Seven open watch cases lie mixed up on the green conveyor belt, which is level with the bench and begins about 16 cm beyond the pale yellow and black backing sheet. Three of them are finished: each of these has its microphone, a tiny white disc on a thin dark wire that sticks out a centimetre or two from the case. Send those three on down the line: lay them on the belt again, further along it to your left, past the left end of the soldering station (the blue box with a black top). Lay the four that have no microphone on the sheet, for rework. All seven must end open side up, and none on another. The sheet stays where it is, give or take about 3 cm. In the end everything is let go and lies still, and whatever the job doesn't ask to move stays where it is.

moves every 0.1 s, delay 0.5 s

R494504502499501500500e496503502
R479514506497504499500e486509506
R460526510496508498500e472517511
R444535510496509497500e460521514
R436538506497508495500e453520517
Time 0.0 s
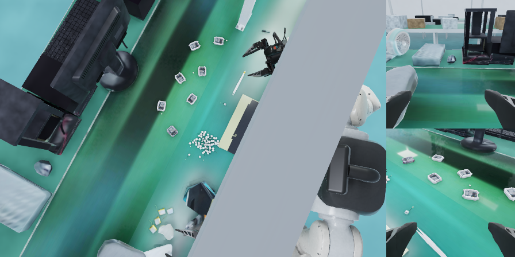C581 R555802364420556481476499597083e657782319 L481771195412526540541500591083e601798189

R436536503499507492500e450516518
R442530502502505491500e453511517
R454520501504503493500e462506513
R472511500503502496500e476503508
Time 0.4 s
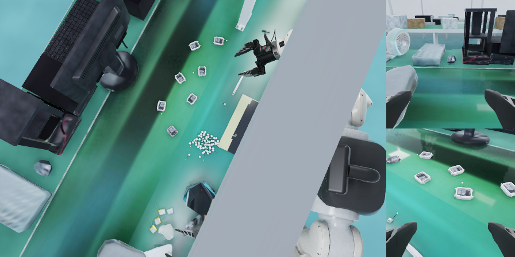C581 R544810367420559486485503599083e650786322 L481771195412526540541500591083e601798189

R488504500e490501503
R497501501
hold
hold
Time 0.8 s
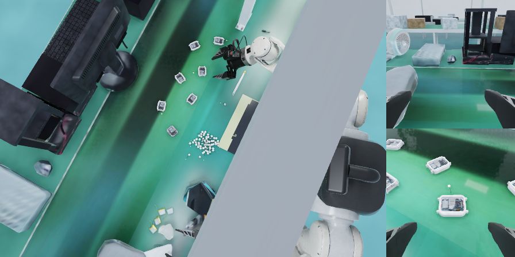C581 R520825369427568495496502600083e632792328 L481771195412526540541500591083e601798189

hold
hold
hold
R496504500501500500484
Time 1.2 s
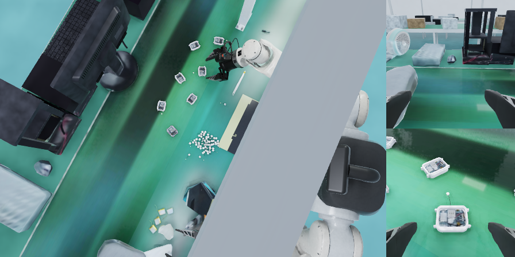C581 R515827369428569497497501600083e627793329 L481771195412526540541500591083e601798189

R491508500501499500484
R489510499500499500491
R489510500
R489509499
R493506499
R495504498499499501487
R495504499499499501487
R497503499499500500460
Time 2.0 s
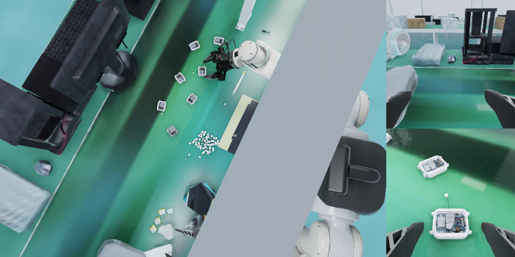C581 R512830369429570498496500600068e624793330 L481771195412526540541500591083e601798189

R499500498500500500460
R499500499500500500460
R499500499500500500460
R500500499500500500460
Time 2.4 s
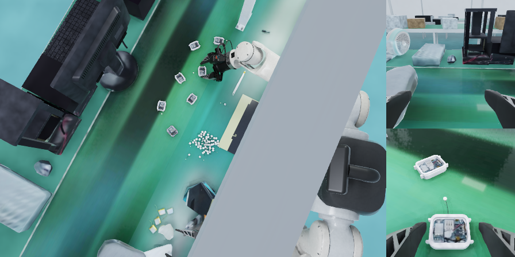C581 R510832369428570497496500600059e622793330 L481771195412526540541500591083e601798189

R499490497
R498480495
R491465487
R485455480
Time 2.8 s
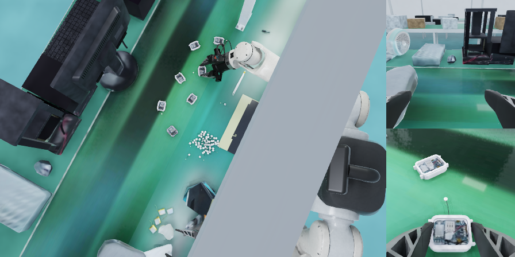C581 R509833369428570497496500600044e621793330 L481771195412526540541500591083e601798189

R487469485
R494489494
R500499499
hold
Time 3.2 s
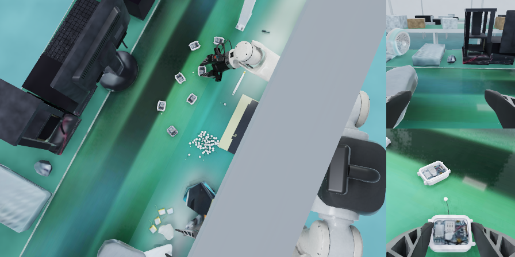C581 R509828368429571497497501600044e621793330 L481771195412526540541500591083e601798189

hold
R498499498e499500499
R492500494499499502490e497501498
R484502488498499503490e493502497
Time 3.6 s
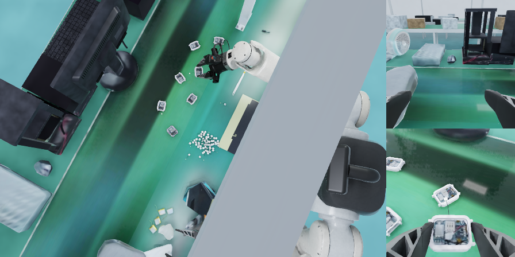C581 R505819363429570497496500600044e618793332 L481771195412526540541500591083e601798189

R477504481497500503490e489502496
R471504475497500504490e486503495
R466504469497499505490e483503493
R462504464496499505490e480502493
R459504460495500504490e477502492
R458503456496500504490e475501491
R458502451496500504490e474500491
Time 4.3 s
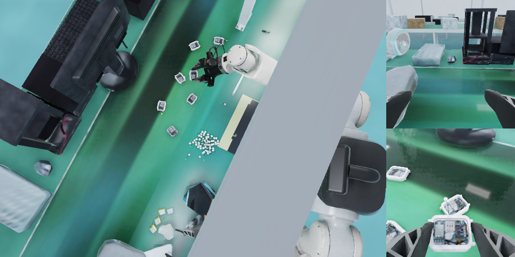C581 R498819358426567496496502600044e615793331 L481771195412526540541500591083e601798189

R459502449496501503490e473499490
R462502448496501501490e471497490
R466502447497501500490e471496490
R469502448498502500490e472495490
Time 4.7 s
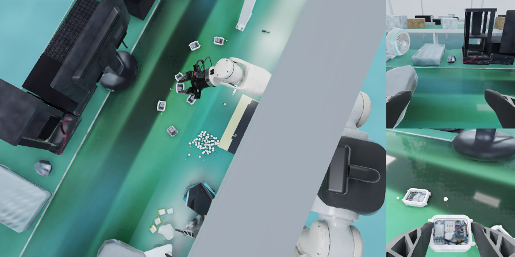C581 R482821344422562493497508600044e606794328 L481771195412526540541500591083e601798189

R474503449499502499490e473493489
R480503452501502497490e473492489
R484503456502503496490e474491490
R488503461503503496490e476491490
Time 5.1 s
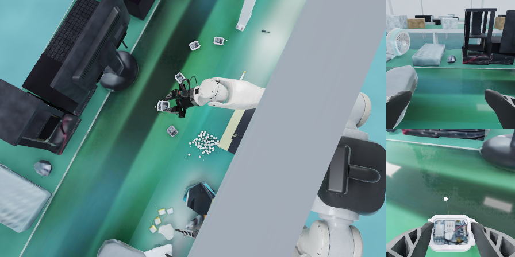C581 R467822323420559492499513599044e595793323 L481771195412526540541500591083e601798189

R492504467504502496490e479491491
R495504473504502496490e481491492
R497503478505503496490e483491493
R498502482505502497490e486492493
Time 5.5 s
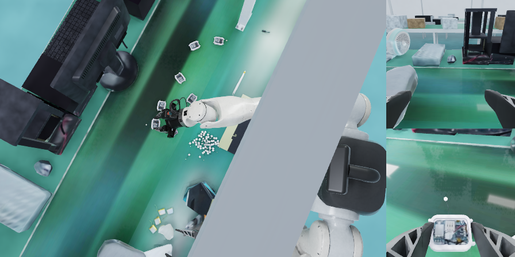C581 R458824304422562496505513599044e585791319 L481771195412526540541500591083e601798189

R499502486504501498490e489494495
R500502491503502498490e492495496
R500500494e495497497
R499499496e498499499
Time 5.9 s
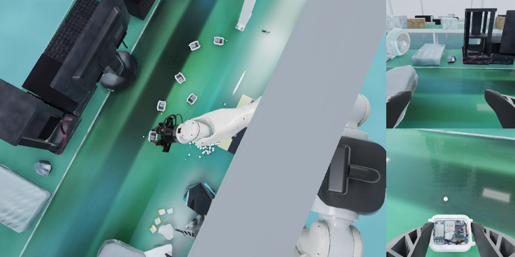C581 R456826292426567504510506599044e577787316 L481771195412526540541500591083e601798189

hold
hold
hold
hold
